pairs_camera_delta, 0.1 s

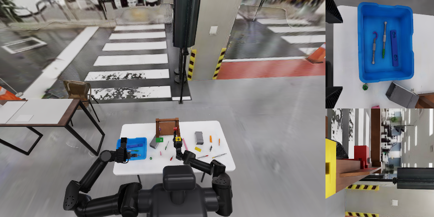R 138 230 1316, -2 -75 66, 100 -5 -2, 15. L -281 401 1119, 3 35 94, 100 -4 -1, 104. Camera 1376, -3 -65 -76

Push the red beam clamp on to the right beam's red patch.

R: position x=+5 y=+0 z=+0 rotation rx=+0.0 ry=-0.2 rz=+0.2 grip=-15 | L: position x=+0 y=+0 z=+0
